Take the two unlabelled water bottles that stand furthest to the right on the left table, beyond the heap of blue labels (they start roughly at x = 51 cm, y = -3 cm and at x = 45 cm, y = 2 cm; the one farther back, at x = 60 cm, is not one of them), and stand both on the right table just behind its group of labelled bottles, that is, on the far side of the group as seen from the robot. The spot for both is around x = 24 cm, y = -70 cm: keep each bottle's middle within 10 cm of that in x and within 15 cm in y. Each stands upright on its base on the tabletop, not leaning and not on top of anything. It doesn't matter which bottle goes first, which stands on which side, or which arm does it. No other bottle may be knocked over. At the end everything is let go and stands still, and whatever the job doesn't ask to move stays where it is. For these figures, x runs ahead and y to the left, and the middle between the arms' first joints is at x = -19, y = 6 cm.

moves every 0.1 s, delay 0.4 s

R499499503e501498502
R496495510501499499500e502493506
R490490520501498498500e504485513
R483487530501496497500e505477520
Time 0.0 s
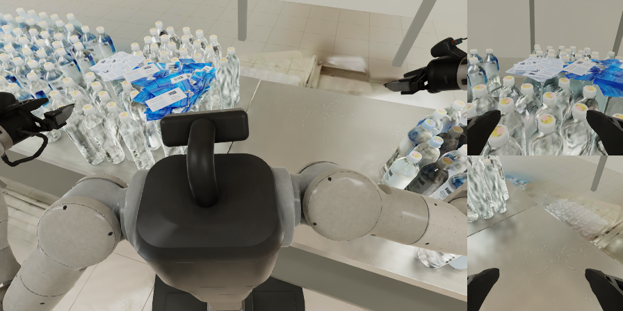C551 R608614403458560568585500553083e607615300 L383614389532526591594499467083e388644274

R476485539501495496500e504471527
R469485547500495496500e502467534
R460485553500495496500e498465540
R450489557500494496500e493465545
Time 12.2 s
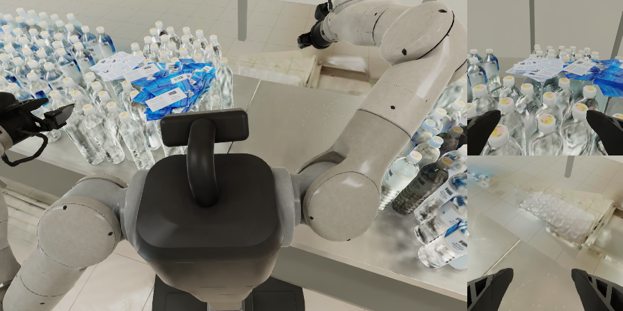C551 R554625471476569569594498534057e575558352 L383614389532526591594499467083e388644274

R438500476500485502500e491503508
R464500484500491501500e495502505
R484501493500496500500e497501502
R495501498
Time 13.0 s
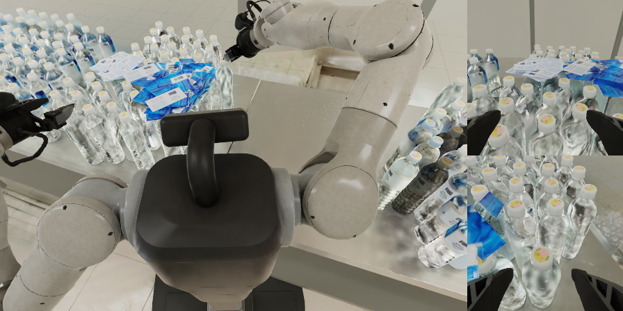C551 R495626457445567550568500574057e566560360 L383614389532526591594499467083e388644274

R486519514500500500492
R483525517499500500495
R484522516
R486517513
R493509507500500501460
R498502502500500501460
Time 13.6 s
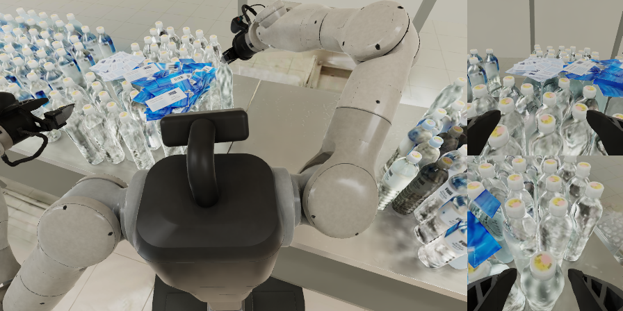C551 R491631461445567550567500574050e562563363 L383614389532526591594499467083e388644274

R500499501501500500463
R500499501500500500472
R500499500500500500472
R500499500500500500472
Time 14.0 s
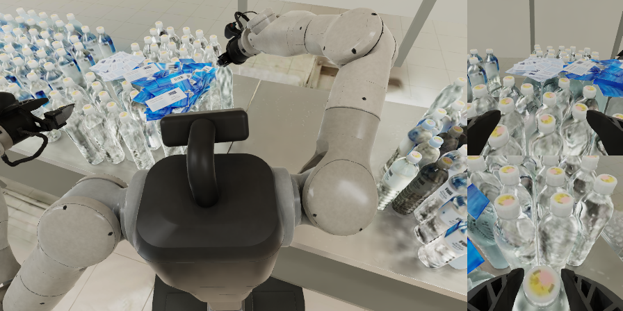C551 R487636465445567550567500574033e557567368 L383614389532526591594499467083e388644274

R501493500
R502487499
R509480496
R515474493
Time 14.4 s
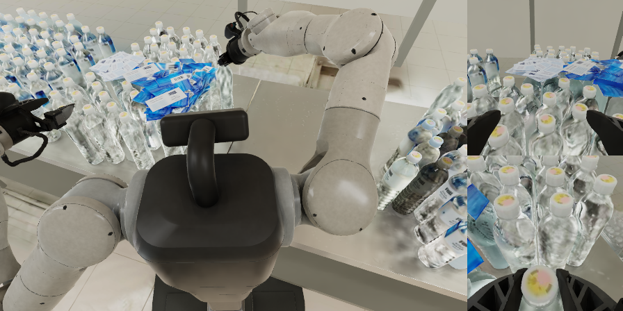C551 R487636465445567550567500574028e557567368 L383614389532526591594499467083e388644274

R511481496
R503490499
R498496501
R499495502
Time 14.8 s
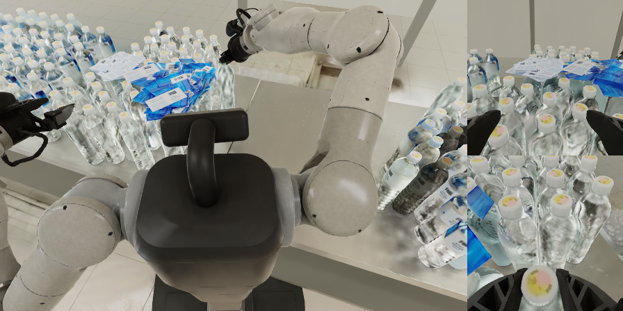C551 R489633463445568549567501574028e559565366 L383614389532526591594499467083e388644274

R499494502
R499495502
R499495502
R499496501
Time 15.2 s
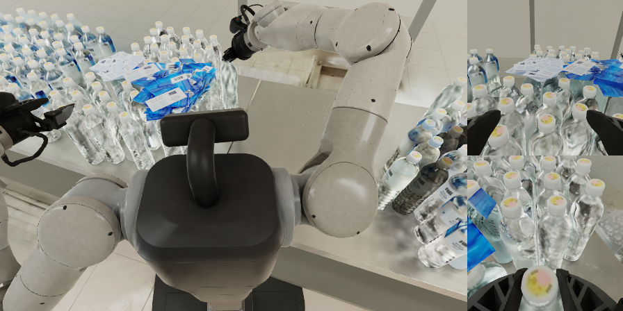C551 R491631462446568549567501574028e561563364 L383614389532526591594499467083e388644274

R499497500
hold
hold
hold
R503499503501502501490e503501499
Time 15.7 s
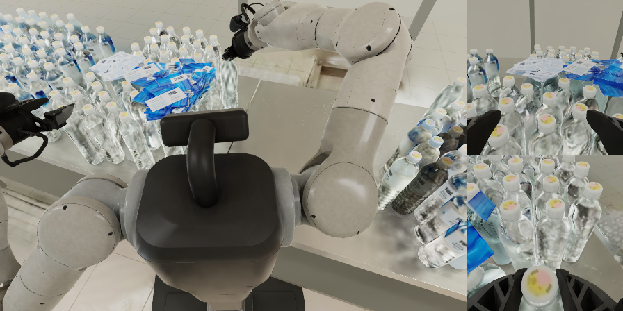C551 R491630462445568549567500574028e561563364 L383614389532526591594499467083e388644274

R513495509502505501490e508502498
R529491518503510502490e514504496
R545487525504516502490e521506494
R561484530505521503490e527509491
R575482530505524503490e531511489
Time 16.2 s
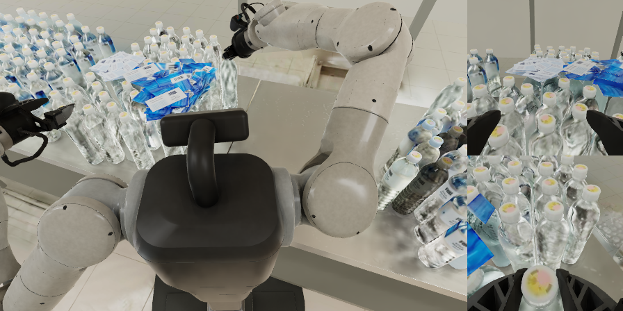C551 R491629462445567550568500574028e561563364 L383614389532526591594499467083e388644274

R590484527505527503490e534514486
R604485522505530504490e536516482
R615488512504532504490e537518479
R622493500502534503490e536521476
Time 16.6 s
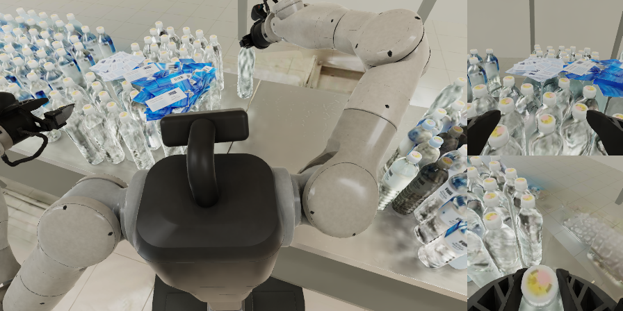C551 R512622474458561568584498554028e571566361 L383614389532526591594499467083e388644274

R626498487500535503490e535523474
R626504473499534503490e532524471
R624511460498534503490e529524469
R616515449496533503490e526524469
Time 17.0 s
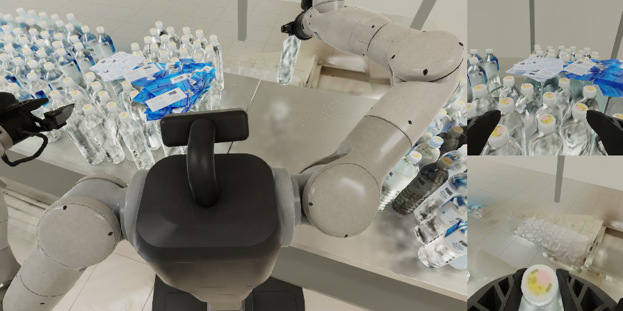C551 R557617481490555583599500512028e585573353 L383614389532526591594499467083e388644274

R602517442495530503490e521524470
R590518439495527503490e518523471
R577522437494525503490e514521473
R562520441494521502490e510518477
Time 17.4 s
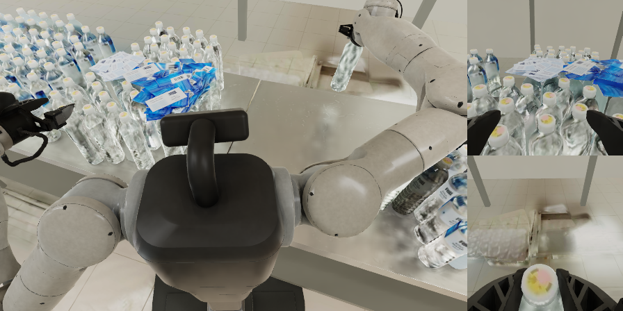C551 R609619467530557577592503461028e598582341 L383614389532526591594499467083e388644274

R545517450495516502490e507514481
R531513463496512502490e505510486
R516507479497506501490e502506493
R505502493e501502498
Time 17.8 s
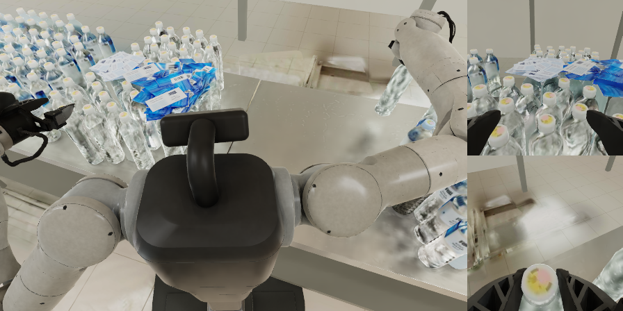C551 R646627442554563555570503429028e605591329 L383614389532526591594499467083e388644274

hold
hold
hold
hold
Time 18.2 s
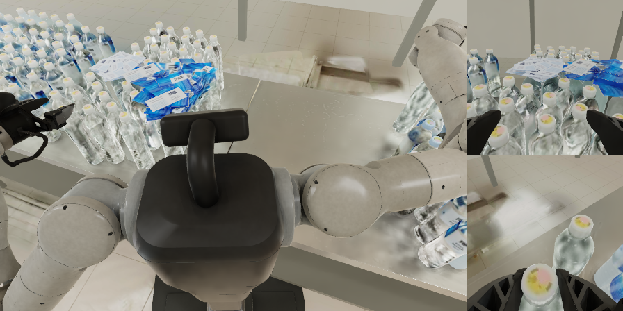C551 R657631428560567544558501419028e607595324 L383614389532526591594499467083e388644274

hold
R499506500
R499511500
R500514500
R501512499
R501508499
R500506499
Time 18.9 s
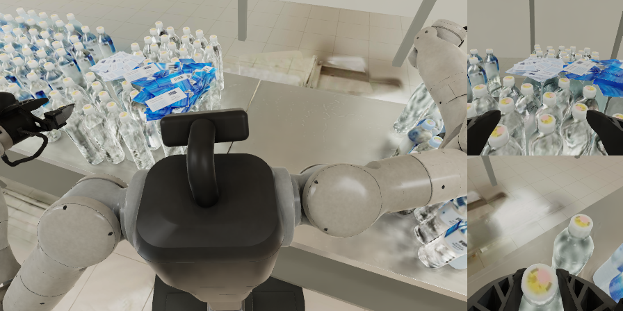C551 R657632428560567544559500419028e607595324 L383614389532526591594499467083e388644274

R500504500500500500530
R500502500500500500530
R500502499500500500525
R500503498500500500507
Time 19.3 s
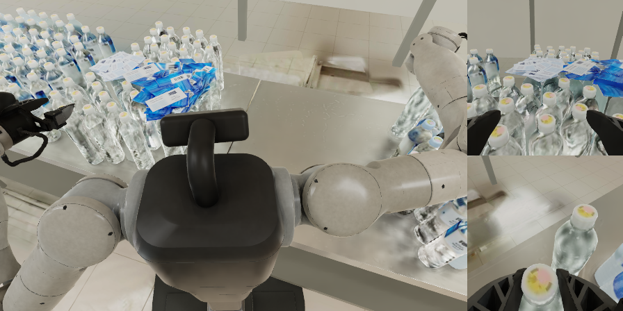C551 R657636428560567543559500419028e607596324 L383614389532526591594499467083e388644274

R500504498
R501503499
R500502499
R494492494
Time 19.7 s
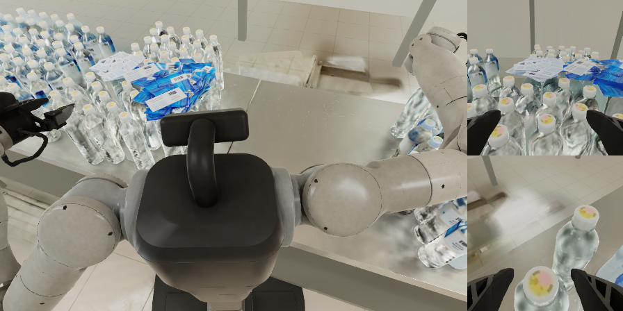C551 R657636429560567544559500419056e607596324 L383614389532526591594499467083e388644274

R487481490
R482469490501500500525
R481466490501500500525
R488478495501499500515
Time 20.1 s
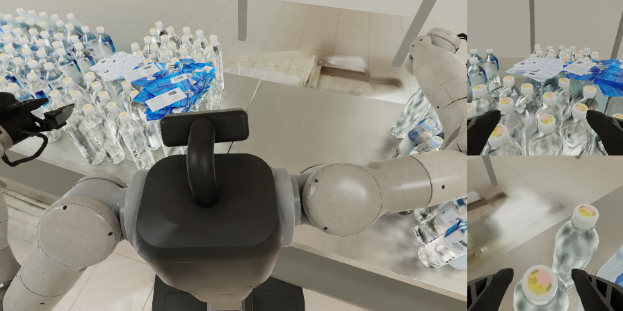C551 R657636428560567544559500419057e607596323 L383614389532526591594499467083e388644274

R496491499
R500500499
hold
hold
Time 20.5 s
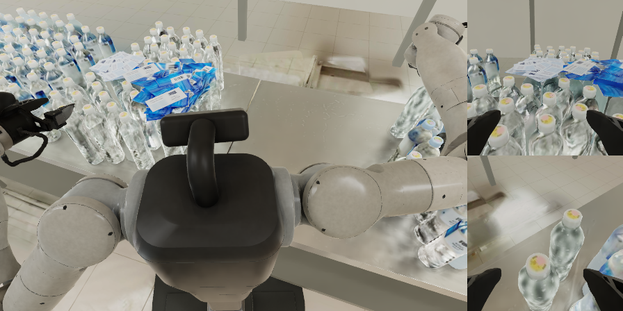C551 R651626424561567543558500419080e608597320 L383614389532526591594499467083e388644274

hold
hold
hold
hold
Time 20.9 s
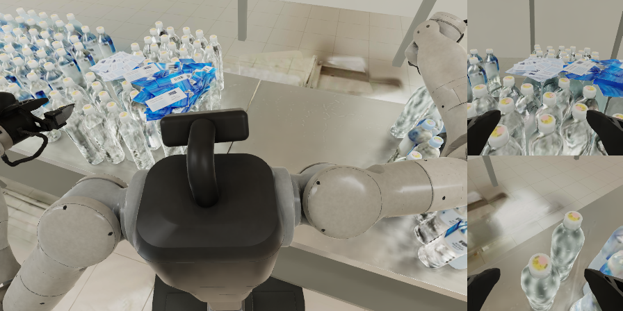C551 R650625423560567543559500419081e608598320 L383614389532526591594499467083e388644274

hold
hold
hold
hold
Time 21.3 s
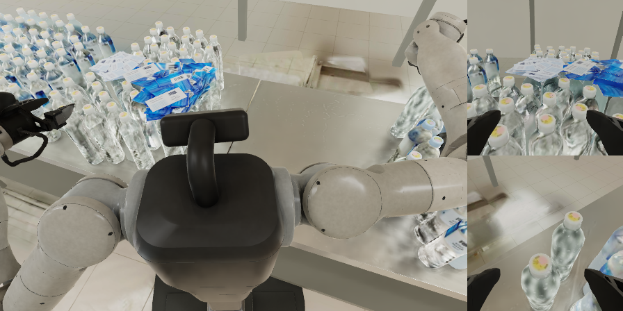C551 R650625423560567544559500419081e608598320 L383614389532526591594499467083e388644274

hold
hold
hold
hold
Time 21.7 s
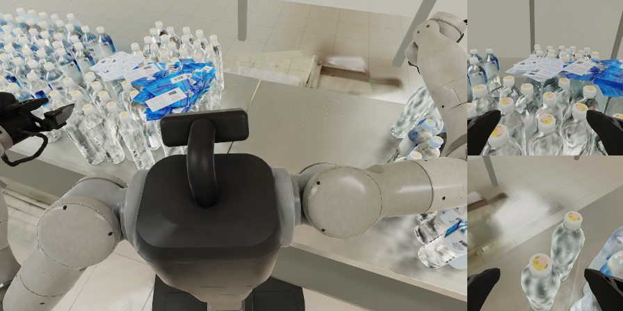C551 R650625423560567544559500419081e608598320 L383614389532526591594499467083e388644274

done
